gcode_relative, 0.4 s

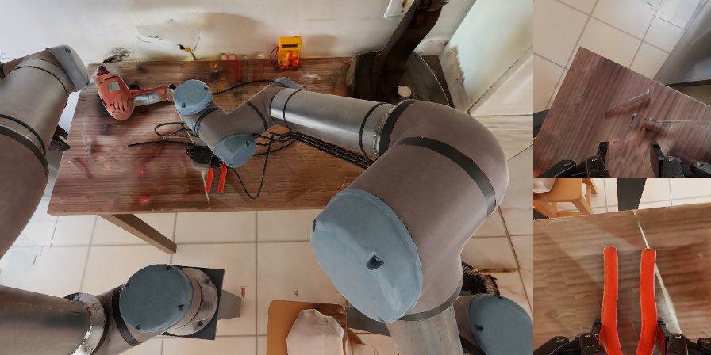R 372 283 19, 0 -1 -100, 1 100 -1, 56. L 351 666 149, -1 0 -100, 86 51 -1, 45. Camera -7 92 814, 40 5 -91, 9 -100 -2

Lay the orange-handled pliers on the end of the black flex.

T1 G91 G1 X-0.2 Y-0.2 Z-0.6 A0.0 B0.0 C0.0 S78.2
T2 G91 G1 X0.0 Y0.0 Z0.0 A0.0 B0.0 C0.0 S44.9
